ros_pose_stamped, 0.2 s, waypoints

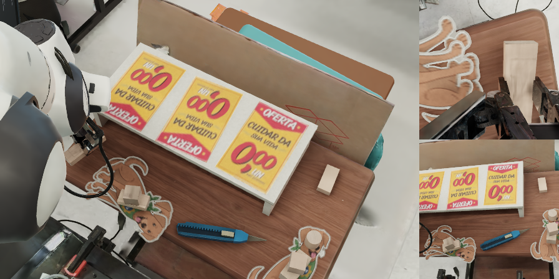R 470 271 51, 1 0 -100, 21 98 0, 29. Camera 173 -236 962, 43 28 -86, 55 -83 0
pose: {position: {x: 0.4700, y: 0.2714, z: 0.0511}, orientation: {x: 0.107, y: 0.994, z: 0.000, w: 0.006}}
gripper: {position: 0.0286}

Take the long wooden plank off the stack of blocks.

pose: {position: {x: 0.4740, y: 0.2776, z: 0.0362}, orientation: {x: 0.041, y: 0.999, z: -0.002, w: 0.001}}
gripper: {position: 0.0000}
